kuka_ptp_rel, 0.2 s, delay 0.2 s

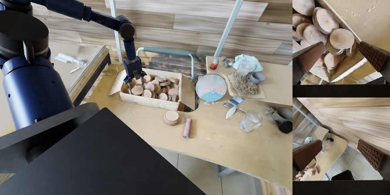R joints 85 -60 -144 85 122 47, 325 -510 480, 77 -1 -64, -35 -84 -40, 75. L joints 19 7 -101 80 -59 -98, 412 481 124, 6 -3 -100, -95 32 -7, 74. Torso joints 149. Base. Head 42 50. Camera 8 42 720, 48 43 -77, 67 -75 0

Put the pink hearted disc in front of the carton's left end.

L: PTP_REL {A1 1.54, A2 1.39, A3 0.83, A4 0.68, A5 1.49, A6 -0.33}
L: GRIP(75.4)
